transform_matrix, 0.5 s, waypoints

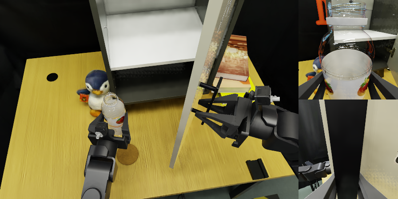R 339 -123 490, 46 89 -1, 89 -46 0, 29. L 455 76 320, 96 -29 3, -29 -96 1, 65. Camera 105 27 906, 55 -8 -83, -15 -99 0
right matrix: 0.001 0.889 0.459 0.339 0.010 -0.459 0.889 -0.123 1.000 0.003 -0.009 0.490; gripper: 0.029
left matrix: -0.028 -0.287 0.957 0.455 0.019 -0.958 -0.287 0.076 0.999 0.010 0.032 0.320; gripper: 0.065

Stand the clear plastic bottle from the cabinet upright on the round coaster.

right matrix: -0.006 0.772 0.635 0.409 -0.002 -0.635 0.772 -0.030 1.000 0.004 0.005 0.491; gripper: 0.025
left matrix: -0.002 -0.203 0.979 0.419 -0.004 -0.979 -0.203 0.119 1.000 -0.004 0.001 0.190; gripper: 0.061
